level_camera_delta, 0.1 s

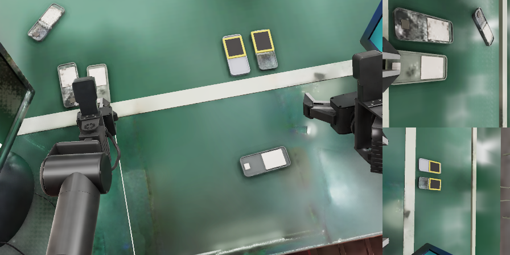R 272 871 403, -16 66 73, 98 0 22, 106. L -225 1103 470, -14 67 73, 98 0 18, 15. Camera 1131, 0 94 35, 100 0 0

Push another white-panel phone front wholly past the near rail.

R500500500500500500501 L501499506500500500499
